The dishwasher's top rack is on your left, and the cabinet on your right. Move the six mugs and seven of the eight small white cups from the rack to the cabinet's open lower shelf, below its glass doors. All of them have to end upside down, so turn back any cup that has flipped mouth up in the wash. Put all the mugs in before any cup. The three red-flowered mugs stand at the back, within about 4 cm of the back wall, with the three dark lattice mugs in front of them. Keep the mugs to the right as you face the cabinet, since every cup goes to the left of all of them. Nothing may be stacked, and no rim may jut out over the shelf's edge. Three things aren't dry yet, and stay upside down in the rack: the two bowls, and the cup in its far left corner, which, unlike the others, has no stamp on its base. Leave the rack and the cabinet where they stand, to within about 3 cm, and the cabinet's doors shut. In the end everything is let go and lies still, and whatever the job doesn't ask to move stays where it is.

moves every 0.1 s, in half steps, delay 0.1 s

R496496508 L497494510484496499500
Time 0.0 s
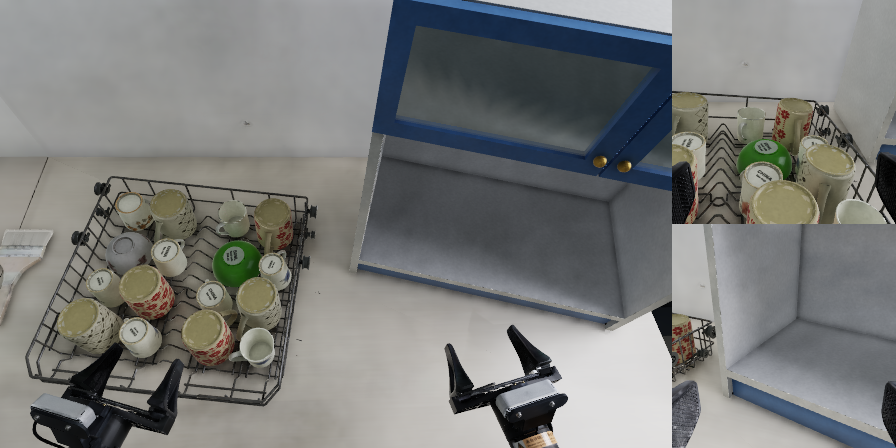C559 R562662299474511596596497527100 L439663290529512595595482473100

R490492517497498500500 L493490517467492499500
R486488525 L490484527457488499500
R485484528497496500500 L489484530453486497500
R485478531 L487490534452484495500
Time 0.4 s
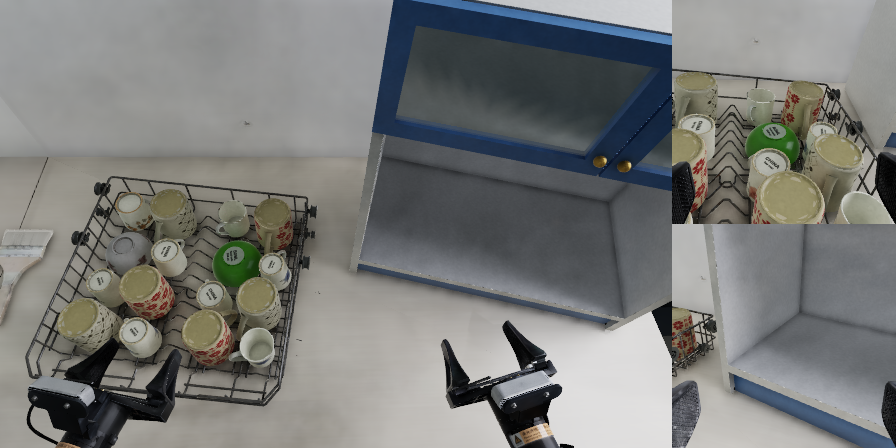C559 R561664302473515595596497528100 L438661294524530592596480482100

R485476533501496502500 L487494537451482493500
R485478533 L486498539452480495500
R483480534501496502500 L486498539454478494500
R484482536 L482502543455476496500
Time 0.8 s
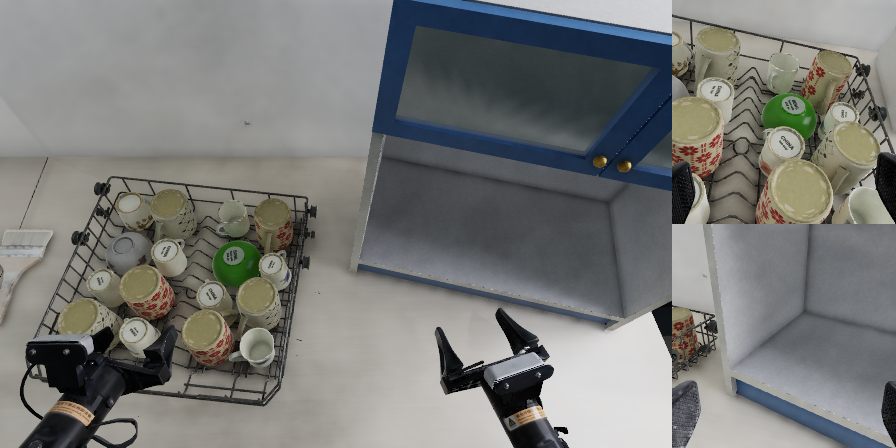C559 R558663307471517594595498530100 L435660301514556582596473501100

R484484539501498502500 L479504542454476498500
R484486539501498502500 L477508544456474500500
R484488539 L476512545456472500500
R482492540501498502500 L471516545457472502500
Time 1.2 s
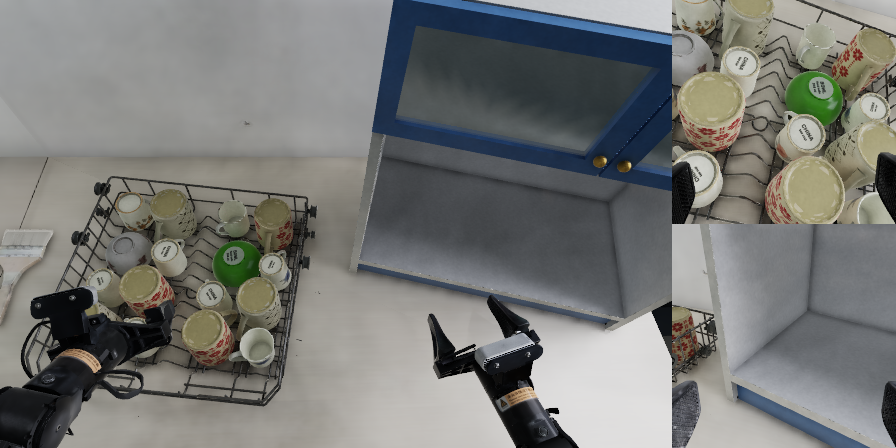C559 R556663312471520594595498530100 L432661308506572569595475518100

R482494540 L471518545457470502500
R483498542500498500500 L468522545460470502500
R486500542 L467528543458468503500
R486502542 L464532543461468504500
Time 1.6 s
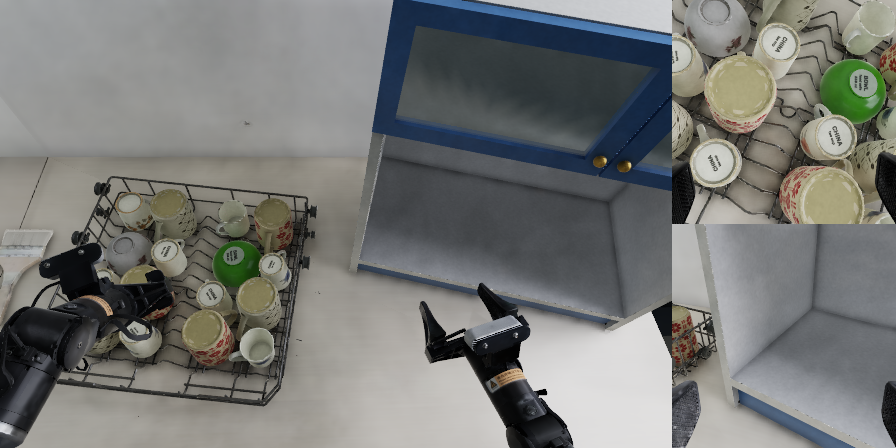C559 R553665318470522593595499532100 L428665316495587549591483538100

R486504542501500502500 L463538544459468505500
R488506541 L465544540466472505500
R489506535503500500500 L469546535472476505500
R492504530 L473542527479480505500
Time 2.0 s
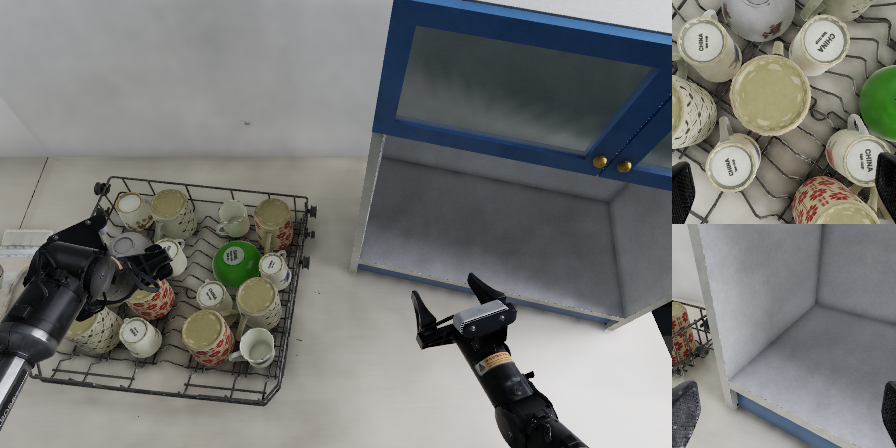C559 R552669323470524592595500531100 L422672323487595530584494554100

R494496522 L483524517488488504500
R494496519503500500500 L487520512494492502500
R494496516 L490520510
R494498516 L489522513
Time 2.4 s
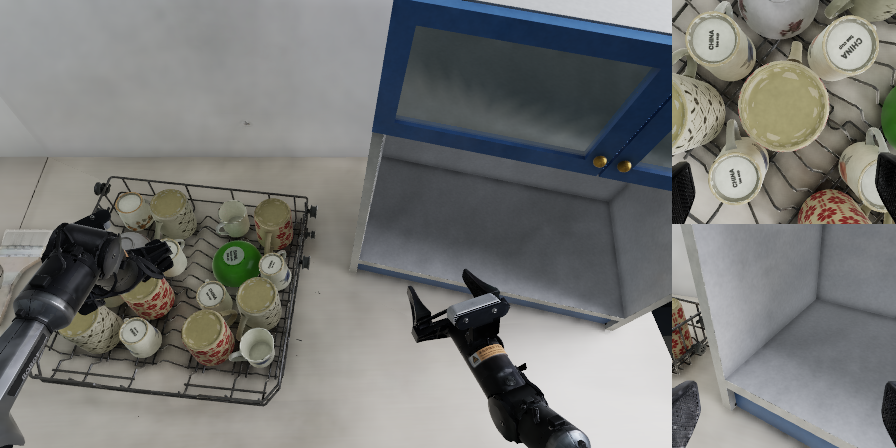C559 R551671326470526592595500532100 L420676325485596524581499558100

R494498516 L491522514500498503500
R494496516 L492522513
R496496515504500499500 L493522510
R495496514 L493522510
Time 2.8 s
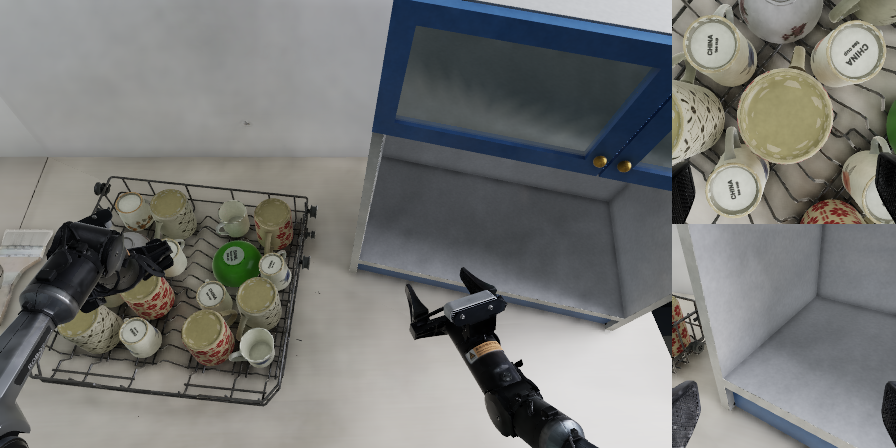C559 R550672327470526592595500531100 L419678327484596524581499559100

R495496514 L493522507
R497492512 L495516506
R497490510 L495510504
R496490508 L497508502
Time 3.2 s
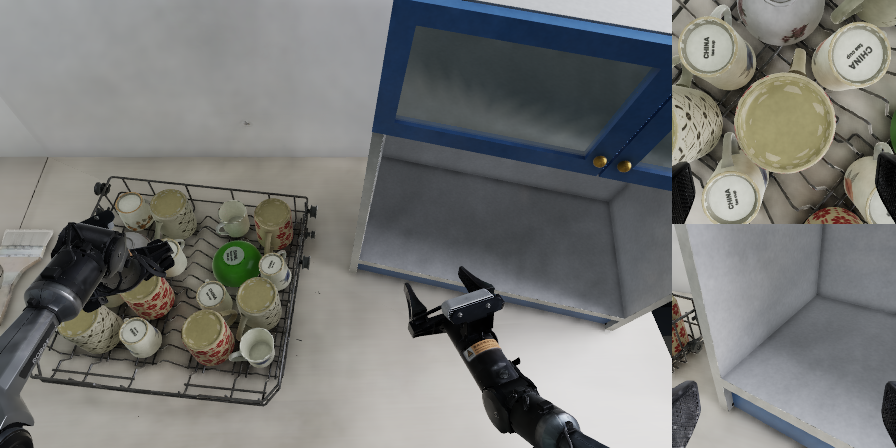C559 R550673328470526592595499531100 L419680327484596524581499559100

R497490507 L497506502
R497490507 L497506502
R499492506 L497506502
R498496504 L497506500
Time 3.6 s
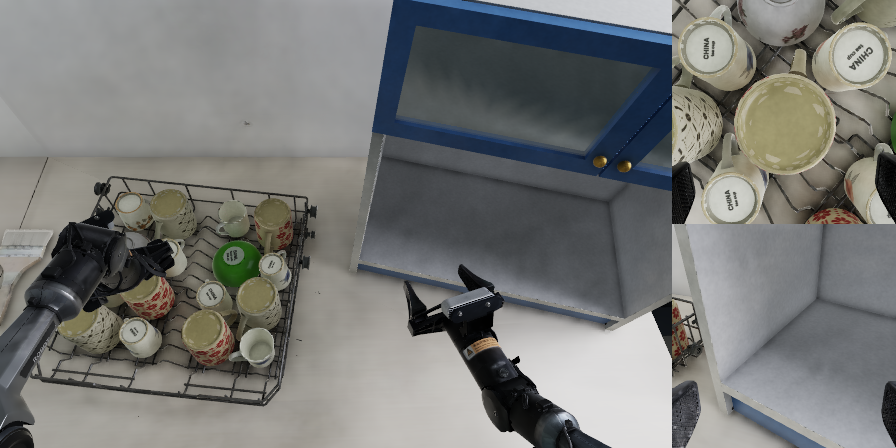C559 R550672328470525592595499531100 L419681328484596524581499559100

L497504500
hold
hold
hold
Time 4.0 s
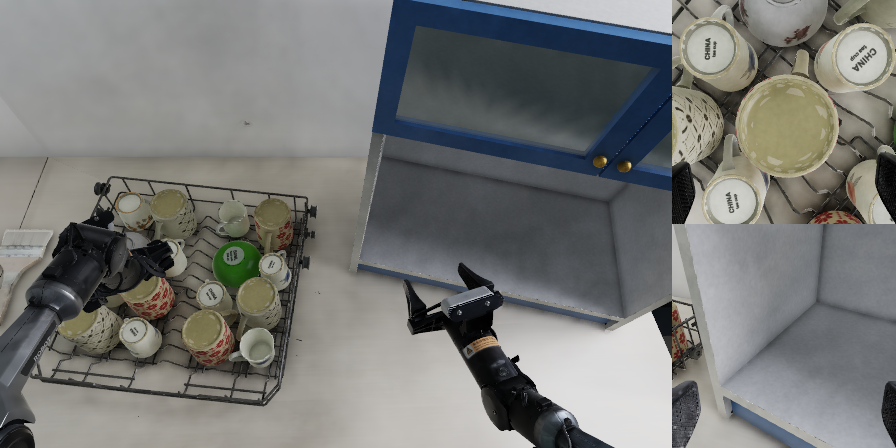C559 R549672329469524592595499532100 L418681328483596523581500559100

hold
R484498494502496496500 L499524508498498501500
R467496489504490492500 L498546514
R450494482508486487500 L496564518
R442492478511482485500 L493570517
R443494472512482482500 L491564519
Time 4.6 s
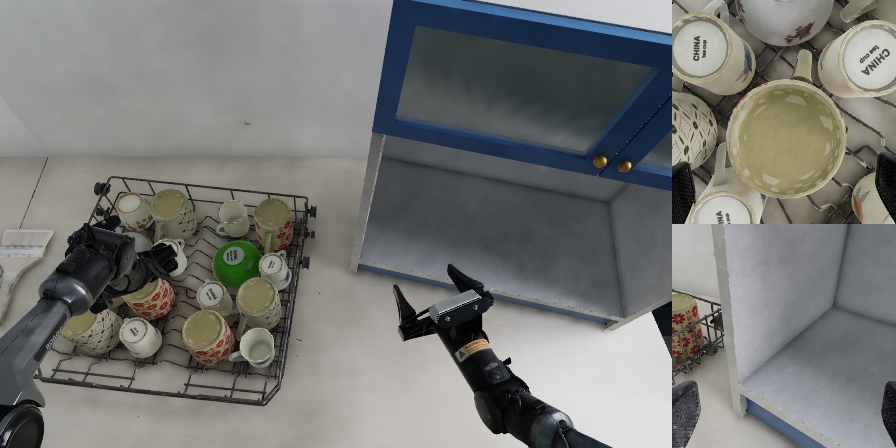C559 R542671326464523590592492539100 L418690330483596522580501560100

R445498468512484482500 L490558517
R445498465510484480500 L492540513
R453500465510486480500 L494526509
R454496467512488482500 L496512505
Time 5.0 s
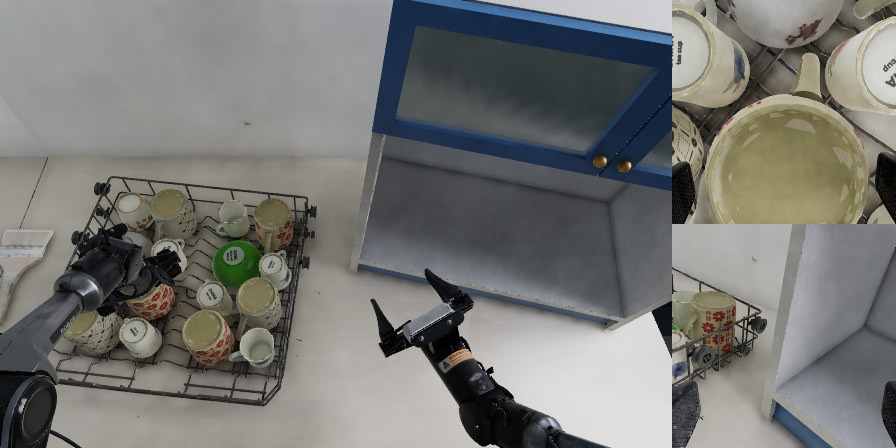C559 R532670320457521588586480547100 L416698332483596522580501560100

R452488468514488482500 L500504503
R455494461513488481500
R458502456511486477500
R462512461510488476500 L500502500
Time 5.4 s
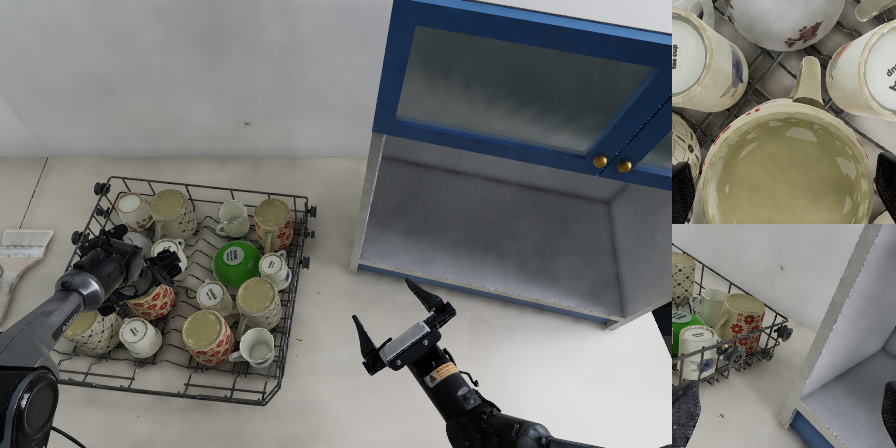C559 R524669314451520585578467553100 L416699332483596522580501560100

R463516470508488477500
R469510491506492484500 L500502500500500500465
R474504509504496492500 L500500500500500500465
R484500512 L500500500500500500478
